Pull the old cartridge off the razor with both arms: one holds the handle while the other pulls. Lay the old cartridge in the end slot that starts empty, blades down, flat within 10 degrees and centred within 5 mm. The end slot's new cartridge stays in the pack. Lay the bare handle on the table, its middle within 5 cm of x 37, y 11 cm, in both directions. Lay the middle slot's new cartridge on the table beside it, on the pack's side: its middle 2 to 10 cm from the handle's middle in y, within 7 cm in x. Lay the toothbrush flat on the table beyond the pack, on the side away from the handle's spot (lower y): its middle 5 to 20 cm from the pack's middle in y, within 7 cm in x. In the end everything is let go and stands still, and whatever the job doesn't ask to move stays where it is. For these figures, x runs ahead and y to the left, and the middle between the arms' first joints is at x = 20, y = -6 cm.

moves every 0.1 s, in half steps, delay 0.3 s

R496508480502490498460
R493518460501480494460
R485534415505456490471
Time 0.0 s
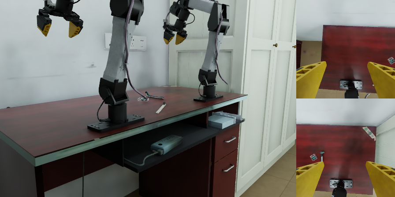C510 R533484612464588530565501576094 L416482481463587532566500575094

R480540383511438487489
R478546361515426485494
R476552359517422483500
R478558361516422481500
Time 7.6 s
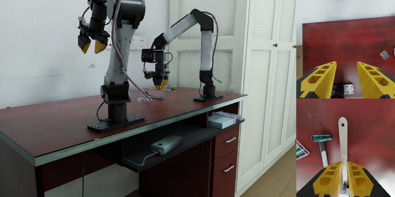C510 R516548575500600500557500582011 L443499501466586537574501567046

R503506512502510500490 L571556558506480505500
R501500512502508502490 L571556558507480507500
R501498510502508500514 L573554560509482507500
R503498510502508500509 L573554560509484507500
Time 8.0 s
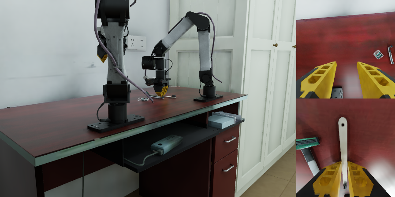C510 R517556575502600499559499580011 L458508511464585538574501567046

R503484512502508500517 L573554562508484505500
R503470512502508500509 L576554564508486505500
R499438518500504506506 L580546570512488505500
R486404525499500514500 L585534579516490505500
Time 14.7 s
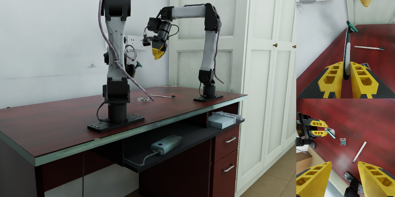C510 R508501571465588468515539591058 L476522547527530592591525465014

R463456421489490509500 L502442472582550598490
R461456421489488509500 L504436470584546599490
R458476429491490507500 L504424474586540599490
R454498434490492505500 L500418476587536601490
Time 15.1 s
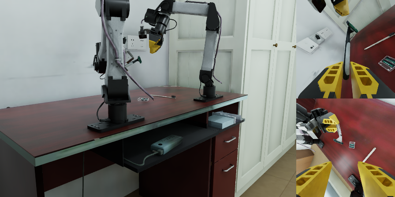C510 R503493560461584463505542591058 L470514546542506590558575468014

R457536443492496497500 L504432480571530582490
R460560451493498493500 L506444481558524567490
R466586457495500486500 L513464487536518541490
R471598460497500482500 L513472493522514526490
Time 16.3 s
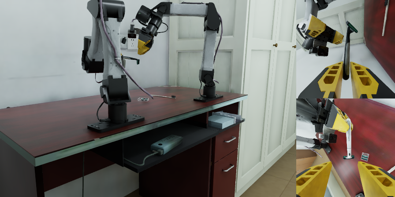C510 R489495541454578457495546589058 L467501541565492575490598519014

R500536494501498490500 L504494500
R500522496501498494500 L502494500
R500508498 L502494500
L502494500
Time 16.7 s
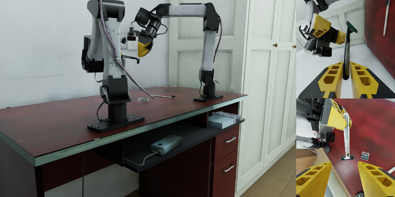C510 R489499540457580457497546589058 L467500541566492575489597520014

L502496500
L502496498
hold
hold
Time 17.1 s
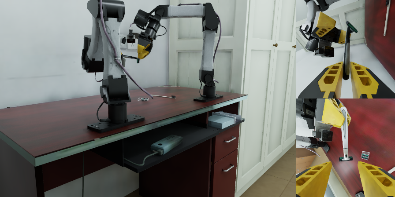C510 R489500540459581457497546589058 L467500541566492575489597520014

hold
hold
hold
R498506496498496502495
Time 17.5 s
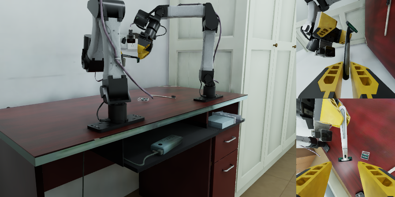C510 R489500540459581457497546589058 L468499541566491575489597521014

R496512494496494504495
R493522489494490504494
R490526481494488504494
R492520481494490502495
R497516482496492500500
R499508488496494500494
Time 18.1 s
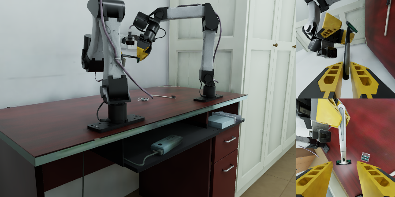C510 R487503540458579456495546589051 L468499541566491575489597521014

R499502492496494500495
R500500494498496500494
R500498494498496500494
R502496496498496500494
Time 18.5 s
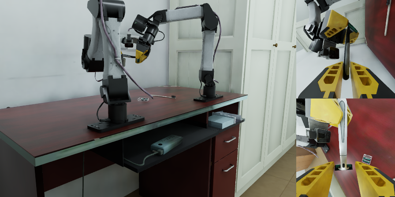C510 R486506538458579454493547588045 L468499541566491575489597521014

R500496498498496500494
R500498498498498500494
R500498498498498500495
R500498498498498500495
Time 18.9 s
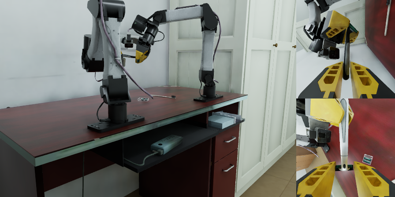C510 R487506537459579454492548588038 L468499541566491575489597521014

R500498498498498500507
hold
hold
R498496498
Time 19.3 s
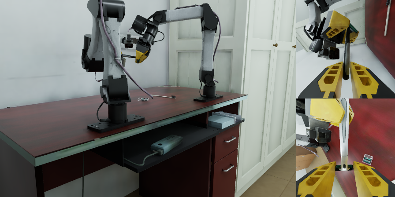C510 R487506537459578453492548587037 L468499541566492574489597521014

R498496498
R498496500
R498494500
R498494498
R498494498
R498494500
R498496500
R500496498
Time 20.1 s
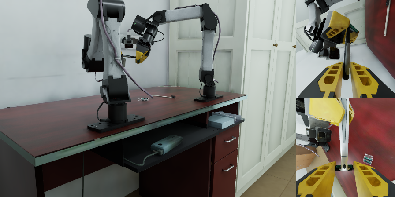C510 R487506537460579453491548587037 L468500540566492574489597521014

R500496498
R500496500
R500496500
R500496498
R500496498
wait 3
R502502498500500502490 L498496502
R504508496 L496492504
R507514493 L495488506
R513520491 L493486509
R519526488 L495482510
R521530484 L493476513
R523532484501500494490 L487476509504500504490
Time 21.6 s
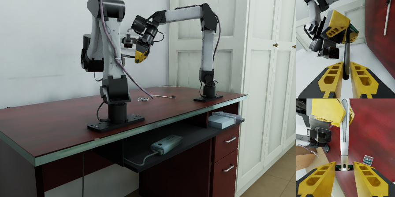C510 R486506537458578453490548587037 L467500540565492575490598520014

R525536482501500492490 L480476506506500505490
R535530485501498490490 L466482499508502505490
R538520501501502492490 L453496490504502506490
R533512509503506494490 L459510495
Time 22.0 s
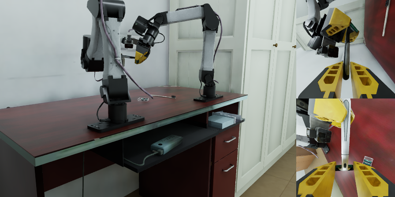C510 R486508536456576452489548587037 L466500541565493576491598518014

R527512510503506494490 L480520500492508499490
R521518508505506492490 L496514500496510502490
R519522510505506492490 L496512502496508502490
R519522510505506492490 L496512502496508502490
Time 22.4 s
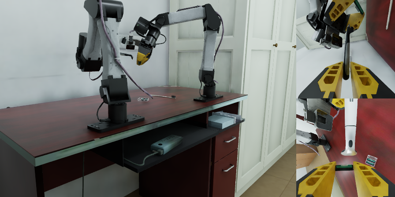C510 R489508534458576450487550586037 L461497540563490577489597522014

R519522510505506492490 L494510502496508502490
R513518509505506494490 L496510500496506502490
R507510509504506496490 L498506500
R503504508504506498490
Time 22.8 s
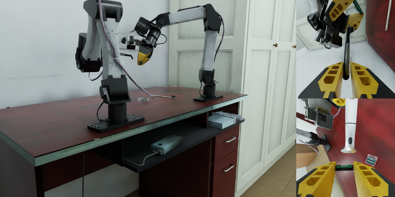C510 R490509534459576450487550586037 L460498540564491576489597521014

R502502504
hold
hold
hold
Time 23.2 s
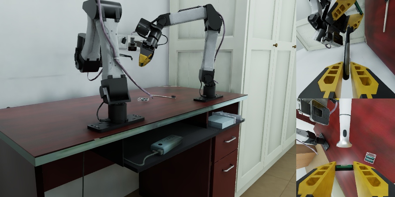C510 R491510535459578452490548587037 L460498540566492574489597520014

hold
hold
R506504498 L492506495498498494490
R512506497 L483512489493496487490
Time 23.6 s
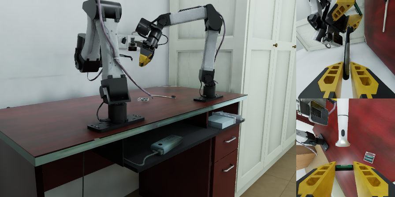C510 R491510535459578453491548588037 L460499540566492574489597520014

R520512498 L484532475468492458490
R522514500502502504490 L491548463448490432490
R511528507511508511490 L504562450430484407490
R497538516519514516490 L510558445425478396490
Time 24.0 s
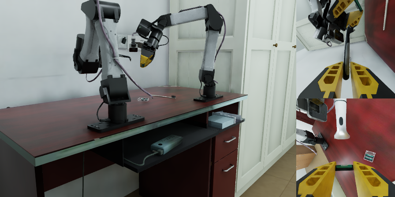C510 R493512535460579453492548588037 L458499539565491576490597520014

R486552527527520516490 L515550441423470392490
R481562536533524515490 L515548441419464392490
R479564542535526515490 L517544436422456402490
R480564546538528517490 L514542433424452412490
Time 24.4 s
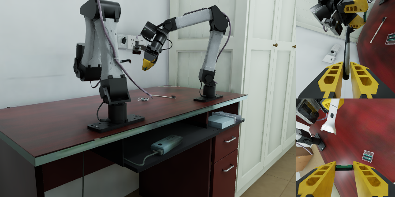C510 R495516536452578459491542590037 L459511532555495583533593484014

R478562548538530519490 L514544431425444422490
R478560550538532519490 L516548430424438430490
R480562550538532517490 L516550428425428444490
R480564552539532515490 L512554431426420452490
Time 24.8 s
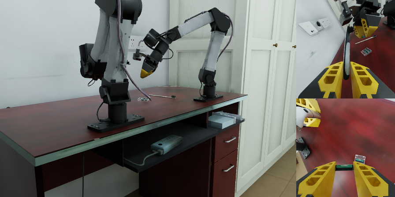C510 R491527540440577477497526596037 L462521521537517591581543459014

R486572545535528509490 L500550432431404472490
R493574543528524504490 L490544433435390485490
R499566532520518500490 L477554440450386502490
R500560522514512499490 L460560449467384515490
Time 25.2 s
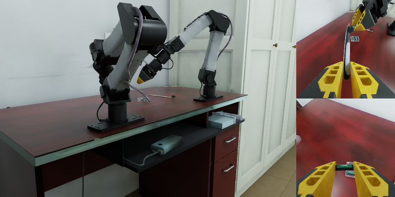C510 R487535545428570498507510599037 L470533505520553582598496479014

R501548512510506497490 L449562470489404517490
R503540508506504496490 L449568484503426512490
R500526504504502496490 L457558490509452507490
R498518504 L473550484502474506490
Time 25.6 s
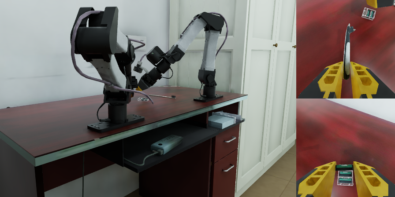C510 R486544549427567510514502599037 L476545495492579561598496518014

R498514502 L485528489502486504490
R498512502 L491518491502492504490
R498512502 L495516490
R498512502 L495516490
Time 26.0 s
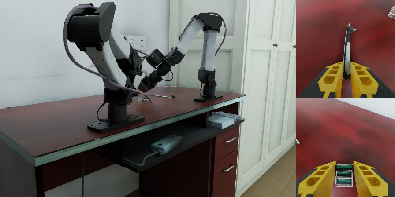C510 R487547550427568511515501599037 L471552495475578558591499541014

R498510502 L495516490
R498504502 L497514490
L497510492
L498504496
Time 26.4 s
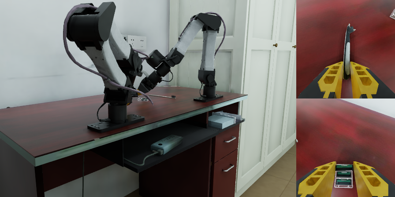C510 R487548550428568511515500599037 L470552494473577558590499543014

hold
hold
hold
hold
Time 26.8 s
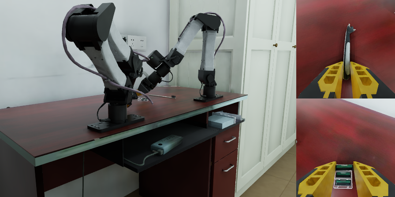C510 R487549550428569512516499599037 L470554493472577557590501543014

hold
hold
R500502498 L502500500498502500517
R500504496500502502490 L502500500500502498517
R502512496502504500490 L502486498500502500514
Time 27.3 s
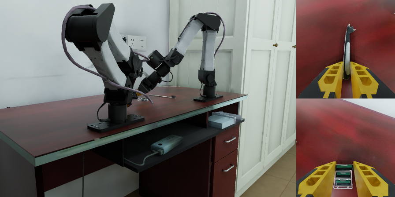C510 R487549550428569512516499599037 L470554493472577558590500544014

R506520498502506500490 L502470496
R506524500500506498490 L504442500492508499500
R508524503500506498490 L507408515494514495500
R508520503 L518396543479540490500
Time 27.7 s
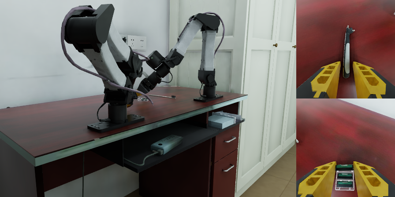C510 R486549549427567512516499599037 L469554492472577557590501543027

R506516503 L521408556459564487500
R506510503 L529428564441586485500
R506506503 L538438567436602481500
R506506503 L537446561452592480500
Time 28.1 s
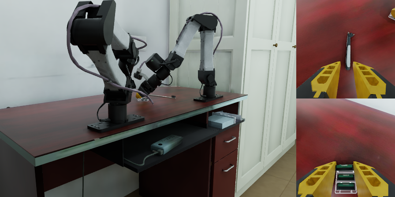C510 R486552549427567514517498599037 L468543493475584549592505538027

R506504503 L531454554470576480500
R506504503 L521466536489550485500
R504504502 L514478525499528488500
L509484515503514492500
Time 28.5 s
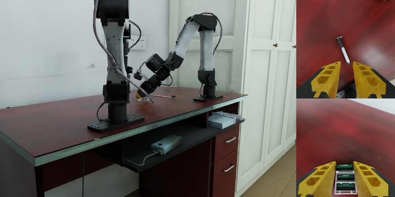C510 R486552549427567514517498598037 L471535500495598518600506497027

L507484513503508492500
L505484514503504494500
L503484514503502494500
L503488510501502494500
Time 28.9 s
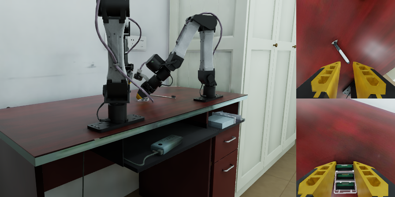C510 R487553549428568514518499598037 L472534502500599514598502482027

L502496504
hold
hold
hold
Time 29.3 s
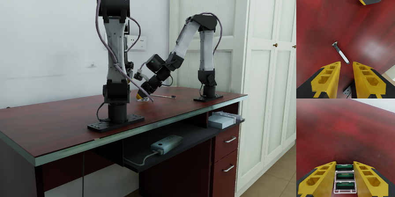C510 R487553549428568514518499598037 L473532503503599515598500480027

hold
R502500502
hold
hold
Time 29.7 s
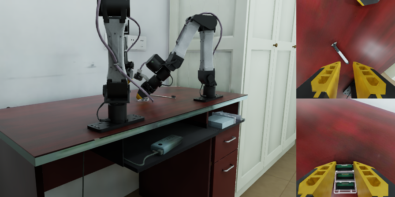C510 R487553549428568514518499598037 L473532504504599515598499480027

hold
hold
hold
R502498502
R504500504
R504500504
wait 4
R500498500500500500514
hold
hold
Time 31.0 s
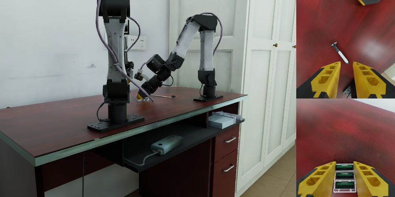C510 R487553549428568514518499598037 L473532504504599515598499480027

R498496498500500500491
R496494498500500502491
R494494499498500502495
R494492499
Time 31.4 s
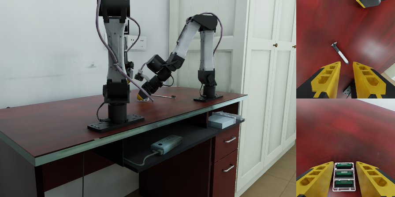C510 R488554549429568515518498598047 L473532504504599515598499480027

R494492499
R494492497
R494492497
R494494497
R494494499
R494494499
R494494499
R494494499
R494494499
R496494498
R496496500
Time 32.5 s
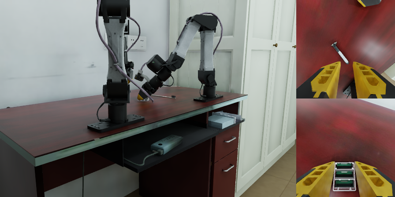C510 R488554549429569514518498598043 L473532504504599515598499480027

hold
hold
hold
R500490500500500500510
R500478500500500500510
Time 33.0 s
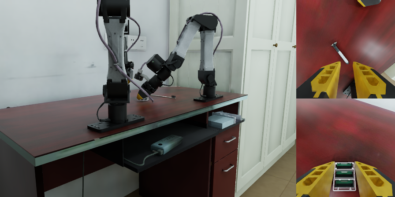C510 R488553549428568514518499598043 L473532504504599515598499480027

R498468500500500502506
R496464498
R500472502
R504480504
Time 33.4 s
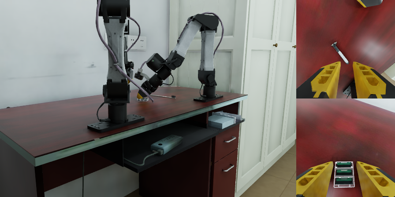C510 R488551549429569514518498598051 L473532504504599515598499480027

R528470528500504494500
R552460550497508488500
R579440582495512486500 L505504516500500502496
R596432598493514485500 L512508529498500502500
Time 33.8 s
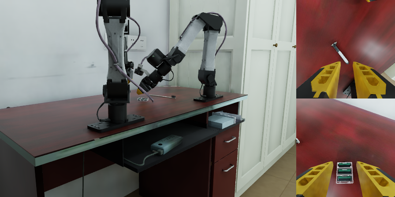C510 R489546549429569514518499598051 L473532504504599515598499480027

R607432606491512483500 L527516562494498504500
R605430602491508483500 L541522587493498507500
R600432596491504483500 L551530606493496509500
R598436592493500483500 L551532608491494511500
